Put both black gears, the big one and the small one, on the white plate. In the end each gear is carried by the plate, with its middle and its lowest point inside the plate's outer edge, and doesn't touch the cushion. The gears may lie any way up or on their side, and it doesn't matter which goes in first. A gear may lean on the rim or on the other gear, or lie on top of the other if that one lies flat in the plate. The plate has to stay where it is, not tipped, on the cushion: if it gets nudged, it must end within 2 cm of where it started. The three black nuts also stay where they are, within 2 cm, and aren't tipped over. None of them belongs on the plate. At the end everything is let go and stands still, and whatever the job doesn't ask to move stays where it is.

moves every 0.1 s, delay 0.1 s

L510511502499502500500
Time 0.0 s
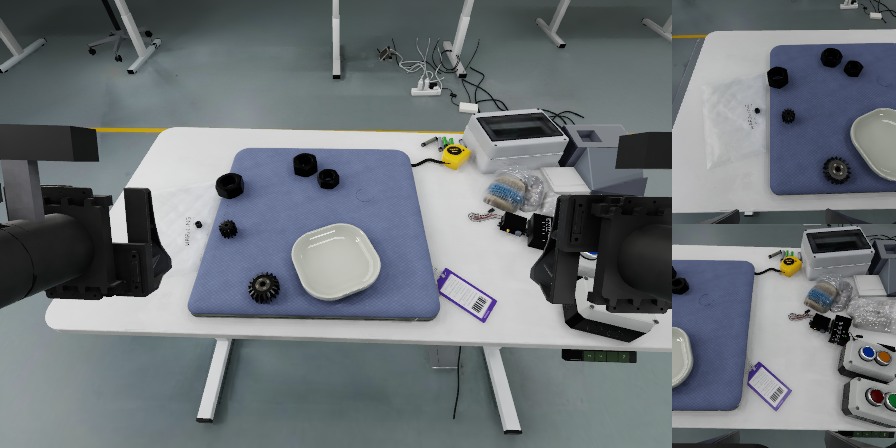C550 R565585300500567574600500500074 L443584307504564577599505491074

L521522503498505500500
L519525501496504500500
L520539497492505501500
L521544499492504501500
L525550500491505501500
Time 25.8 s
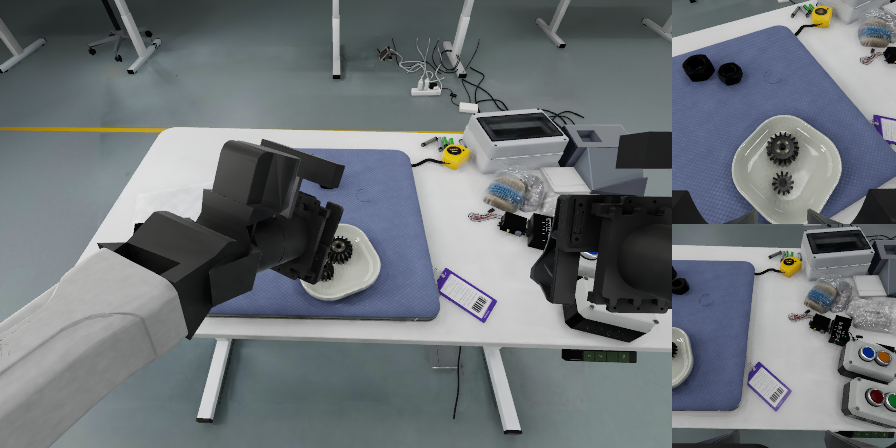C550 R566584300500567574600500500074 L493603322536565567586504450043

L502502504
L502504503
L501505502
L501506501
L501504500
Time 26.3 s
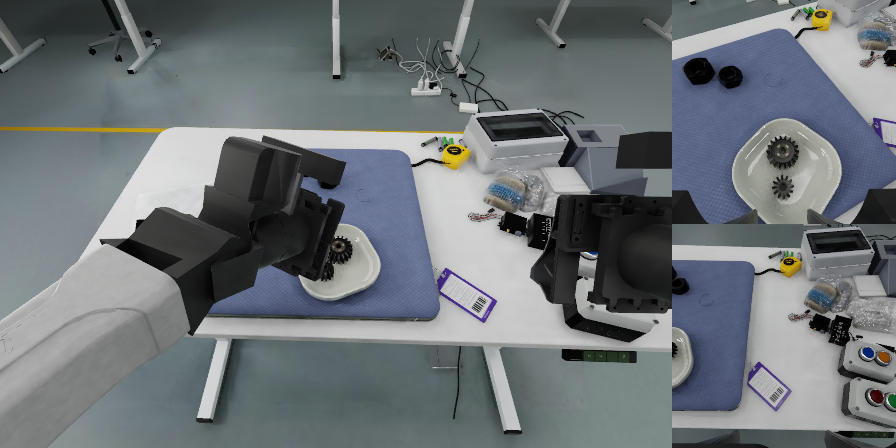C550 R566584300500567574600500500074 L493603323536565567586504450043

L501501500
L500500500
hold
hold
hold
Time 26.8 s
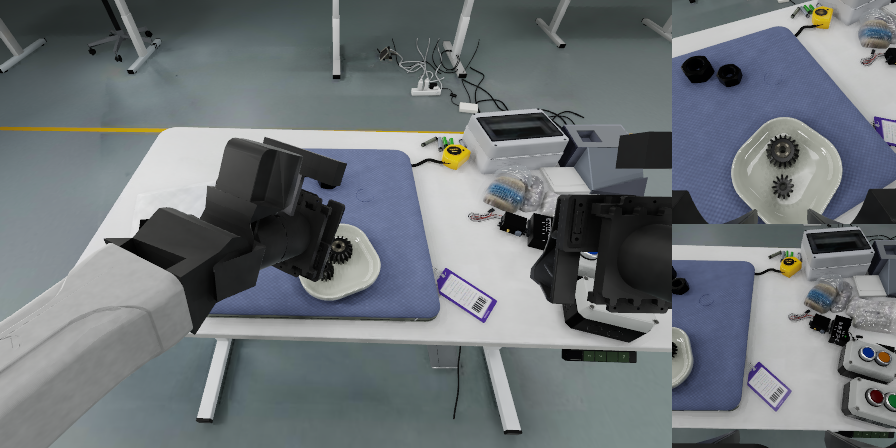C550 R566584300500567574600500500074 L493603323536566567586504450043

hold
hold
hold
hold
hold
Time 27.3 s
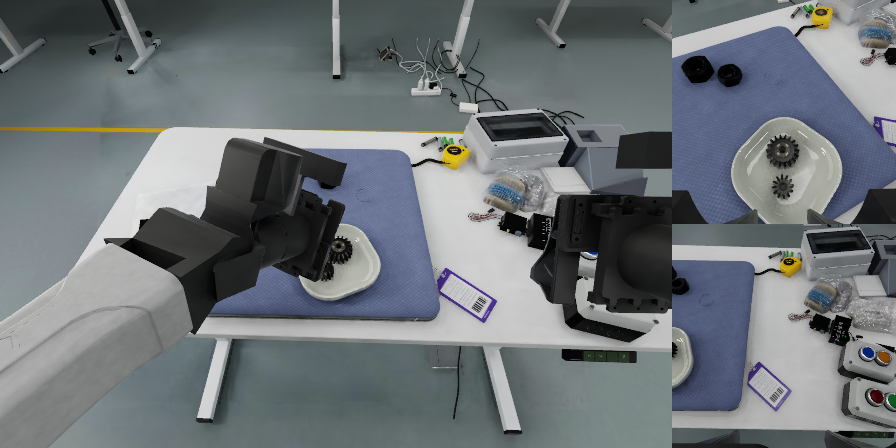C550 R566584300500567574600500500074 L493603323536566566586504449043

hold
hold
hold
hold
hold
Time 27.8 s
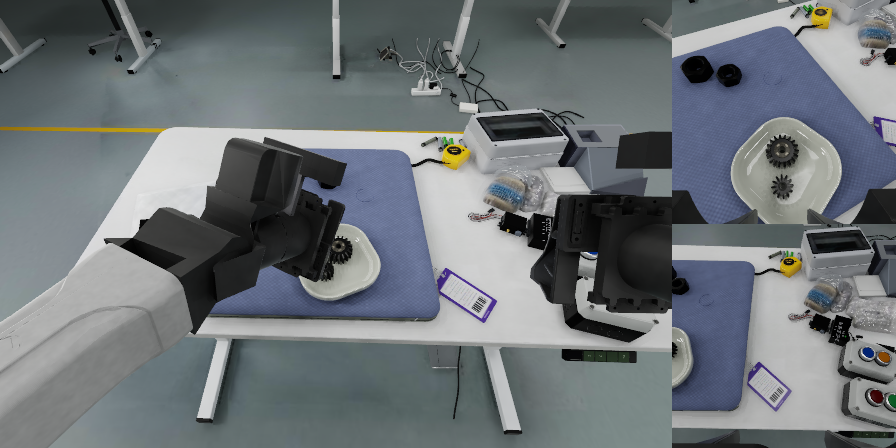C550 R566584300500567574600500500074 L493603323536566566586504449043

done
